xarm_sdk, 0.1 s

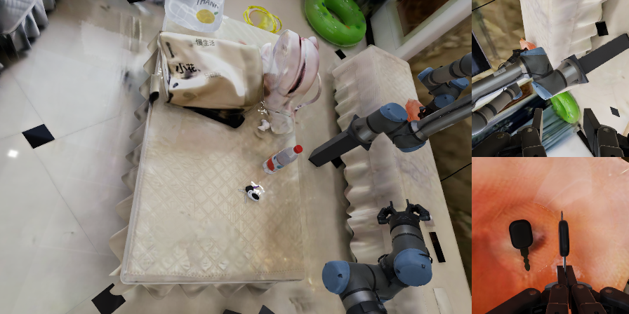R -293 -958 75, -33 -12 -94, -88 -33 35, 3. L -25 45 348, -14 -90 -42, 47 31 -83, 41. Camera 544 692 945, -6 -53 -84, -77 -52 38
right.set_servo_cartesian([-292.6, -958.2, 74.5, 159.6, 0.0, -69.2])
right.set_gripper_position(24)
left.set_servo_cartesian([-24.9, 45.4, 348.1, -116.8, 22.4, 160.1])
left.set_gripper_position(401)

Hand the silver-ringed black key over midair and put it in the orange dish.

right.set_servo_cartesian([-293.4, -958.6, 58.5, 159.7, 0.0, -69.2])
right.set_gripper_position(0)
left.set_servo_cartesian([-24.9, 45.3, 348.1, -116.8, 22.3, 160.1])
left.set_gripper_position(402)
